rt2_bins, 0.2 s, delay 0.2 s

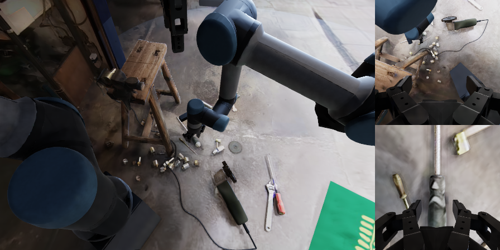R 304 7 -398, 0 0 -100, 19 -98 0, 50. L 179 125 305, -2 0 -100, -99 16 2, 85. Camera -154 228 506, 51 -20 -83, -37 -93 0

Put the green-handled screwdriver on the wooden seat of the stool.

0 127 128 129 128 128 128 105 128 128 128 128 128 128 0
